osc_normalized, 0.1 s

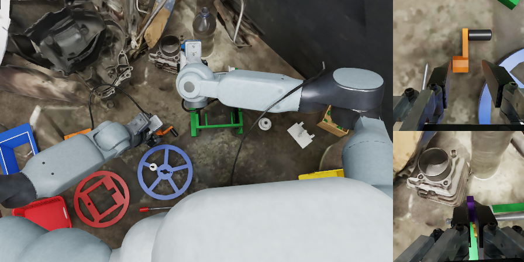R 554 26 225, 57 0 -82, -5 -100 -3, 7. L 359 162 69, 23 -35 -91, -83 -56 0, 35. Camera 104 48 1194, 22 -2 -98, -9 -100 0

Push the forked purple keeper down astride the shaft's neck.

[0.000, -0.003, -0.005, 0.000, 0.000, 0.000, 1.00, 0.000, 0.000, 0.000, 0.000, 0.000, 0.000, 0.32]
